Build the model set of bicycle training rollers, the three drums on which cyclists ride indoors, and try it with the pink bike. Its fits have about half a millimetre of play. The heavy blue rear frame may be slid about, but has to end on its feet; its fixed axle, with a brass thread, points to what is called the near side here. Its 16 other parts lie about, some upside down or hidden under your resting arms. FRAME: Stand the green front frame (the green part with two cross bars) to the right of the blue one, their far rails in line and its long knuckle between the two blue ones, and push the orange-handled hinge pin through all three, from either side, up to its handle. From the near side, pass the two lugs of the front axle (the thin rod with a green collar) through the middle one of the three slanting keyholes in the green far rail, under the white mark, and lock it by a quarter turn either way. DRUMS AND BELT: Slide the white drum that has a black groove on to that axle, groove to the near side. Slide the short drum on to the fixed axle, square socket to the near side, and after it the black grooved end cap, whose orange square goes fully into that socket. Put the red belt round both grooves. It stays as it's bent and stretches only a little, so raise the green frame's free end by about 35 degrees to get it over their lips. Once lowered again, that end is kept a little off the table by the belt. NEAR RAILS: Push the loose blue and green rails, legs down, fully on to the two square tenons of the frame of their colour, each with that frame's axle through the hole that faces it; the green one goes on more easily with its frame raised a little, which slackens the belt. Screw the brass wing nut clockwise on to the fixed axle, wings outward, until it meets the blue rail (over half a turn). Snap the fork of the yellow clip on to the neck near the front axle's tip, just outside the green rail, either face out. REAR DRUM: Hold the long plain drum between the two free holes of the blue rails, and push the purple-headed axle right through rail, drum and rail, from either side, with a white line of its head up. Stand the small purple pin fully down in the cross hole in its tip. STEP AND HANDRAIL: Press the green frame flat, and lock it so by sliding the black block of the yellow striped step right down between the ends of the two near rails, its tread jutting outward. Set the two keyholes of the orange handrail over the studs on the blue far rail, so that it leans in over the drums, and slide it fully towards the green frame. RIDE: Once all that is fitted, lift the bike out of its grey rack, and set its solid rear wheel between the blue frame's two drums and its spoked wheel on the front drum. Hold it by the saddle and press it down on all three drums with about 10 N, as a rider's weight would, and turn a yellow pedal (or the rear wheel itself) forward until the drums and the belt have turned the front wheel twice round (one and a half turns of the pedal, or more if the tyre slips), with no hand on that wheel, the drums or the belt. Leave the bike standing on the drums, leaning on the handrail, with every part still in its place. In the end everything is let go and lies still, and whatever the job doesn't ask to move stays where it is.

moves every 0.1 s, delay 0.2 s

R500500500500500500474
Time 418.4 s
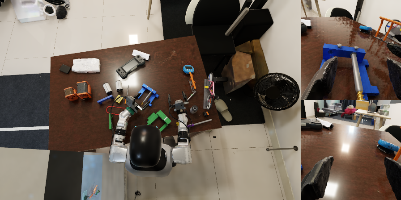C572 R535756346479497598597491520078e540743258 L487753338571502571570483431078e448746260

R500500500500500500474
R500500500500500500486
hold
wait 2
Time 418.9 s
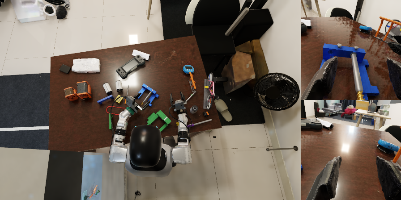C572 R535756346479497598597491520053e540743259 L487753338571502571570483431078e448746260

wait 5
R501498501e501500500
R504495504500502501500e503499502
R509489508500503503500e505498503
R514482512501505506500e508497505
R516476516501506508500e511496507
R514473517500506509500e514494509
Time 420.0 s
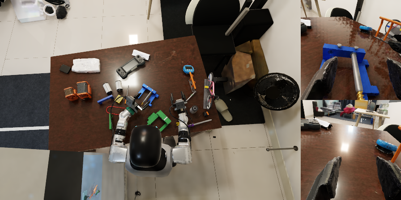C572 R537754348482497598598493518053e542742259 L487753338571502571570483431078e448746260

R510472517498505511500e516493509
R503472516496502512500e517491510
R495474515493500513500e518489511
R487478511490497512500e518488511
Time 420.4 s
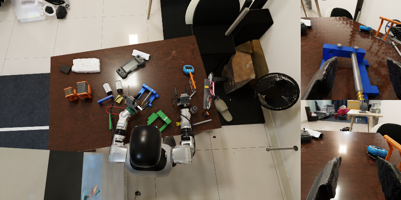C572 R541746353488497599599501512053e546741262 L487753338571502571570483431078e448746260

R477484505486493510500e519486511
R468490497483489507500e519485511
R460497489480486504500e519483511
R456504479478484499500e518482510
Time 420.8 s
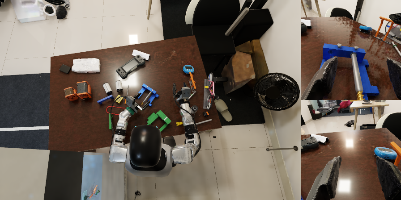C572 R536739356482511598597516516053e554735265 L487753338571502571570483431078e448746260

R455510468477482495500e517481509
R458516458476480490500e516480508
R464519450477479486500e515480507
R472522444478478483500e514480506
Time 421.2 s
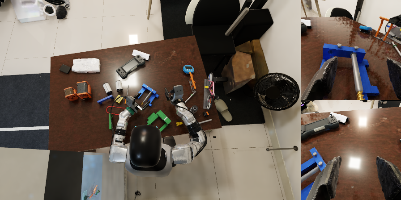C572 R520743346464538585593518531053e561729268 L487753338571502571570483431078e448746260

R481522441480479481500e512481504
R491520442482480481500e511482504
R498517445485481481500e509484503
R504514452488483483500e508486502
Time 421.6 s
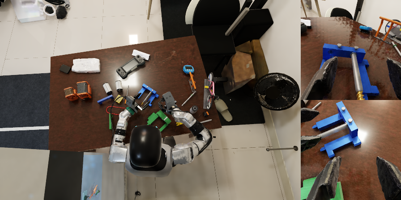C572 R512752325456567560585509552053e565722270 L487753338571502571570483431078e448746260

R506509461491485485500e506488502
R507506472493489489500e504491502
R506502484496494493500e502494501
R504499495499498497500e501497501
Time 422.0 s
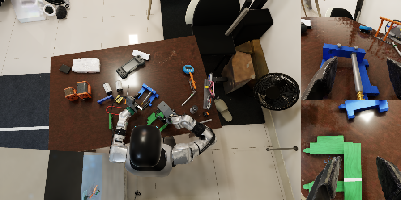C572 R513757310460581543575503566053e568718270 L487753338571502571570483431078e448746260

R502497501
R502496504
R502496505
R503497505
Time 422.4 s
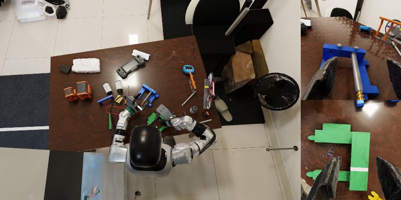C572 R513758306461584538572502569053e568717270 L487753338571502571570483431078e448746260

R503497505
R503497505
R503497506
R503497506
R503497505
R503497505
R502497505
R502497505
R503497505
R502497505 L501499510495500502460
R502496506 L501499517491501503460
R503497506 L502499520489501503472
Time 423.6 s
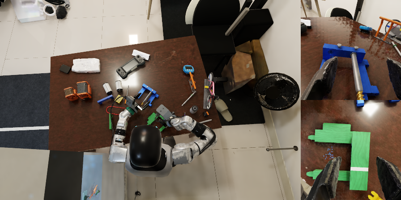C572 R514758306461584538572502569053e568717270 L487753338571503571570483431072e448746261

R502497505 L501501512492501501490
R502496506 L501505506491498507500
R503497505 L501506504489497512500
R502497505 L505504502489497517500
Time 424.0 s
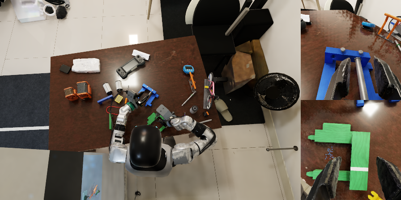C572 R514758306461584538572502569053e568717270 L487753343571513569570479432037e447744267

R502497505 L505505500490496518500
R503497506 L504507497491495519500
R502496505 L503507497491495519500
R502496505 L502504498494497513500
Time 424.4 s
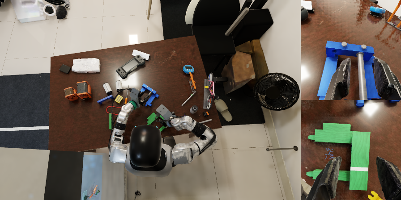C572 R514758306461584538572502569053e568717270 L489756344562537569577485438037e447743270

R503497506 L502505497494497513500
R502497505 L501506498493496515500
R502496506 L501503499495497512500
R502496505 L498502499497498507500
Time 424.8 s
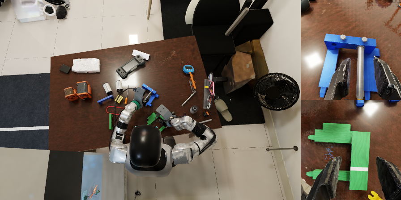C572 R514758306461584538572502569053e568717270 L491757342552553567581494441037e449742273

R502497506 L498500500
R502497505 L499498502
R502497505 L499497503
R502496506 L499497503
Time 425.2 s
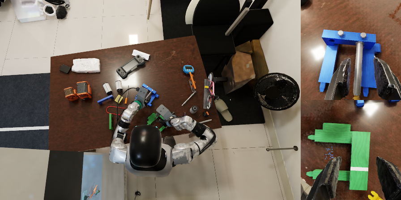C572 R514758306461584538572502569053e568717270 L491759341549558566582497442037e451741275

R502497505 L499497503
R502497505 L499497503
R502496506 L499497503
R502496506 L499497503
R502497505 L499497503
R502497506 L499498502
R502496506
R503497505
